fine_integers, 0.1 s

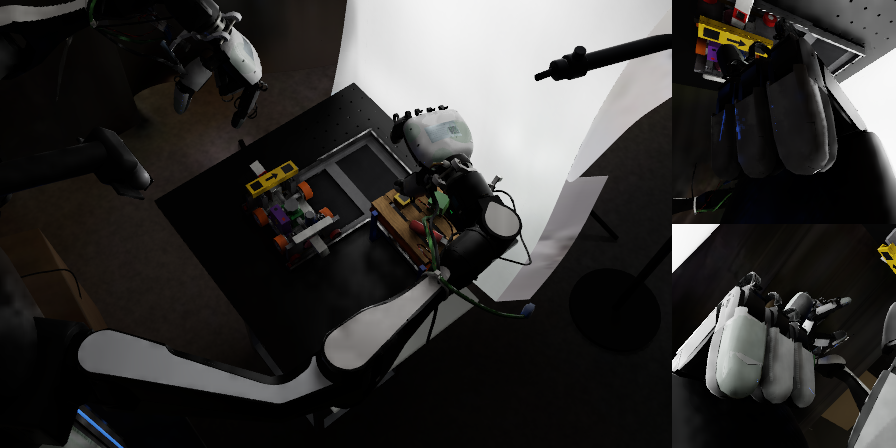R 535 -108 225, -38 66 -64, -53 -73 -44, 58, tips 35 112 72, 37 30 79, 23 74 6, 39 72 -7, 54 70 -20. L 369 200 195, -69 -48 -54, 72 -39 -57, 87, tips 30 -130 77, 33 -17 81, 19 -74 13, 34 -73 0, 48 -73 -14. Camera 27 -540 1142, 33 39 -86, 76 -65 0
53516,-10757,22473,-23371,5226,7536,5845,3475,11217,7213,3684,2976,7856,2308,7433,585,3874,7233,-684,5419,7040,-1951,36903,19969,19481,-21064,-16937,14663,8672,3020,-12958,7659,3263,-1737,8138,1933,-7361,1344,3408,-7328,-50,4841,-7294,-1438

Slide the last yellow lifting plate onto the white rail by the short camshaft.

54097,-11133,20010,-26089,4241,5528,6494,3483,11161,7210,3691,3039,7846,2308,7432,584,3873,7233,-686,5419,7040,-1952,36931,19981,19476,-21057,-16944,14641,9186,3027,-12932,7662,3274,-1787,8137,1933,-7361,1344,3402,-7327,-57,4843,-7294,-1436
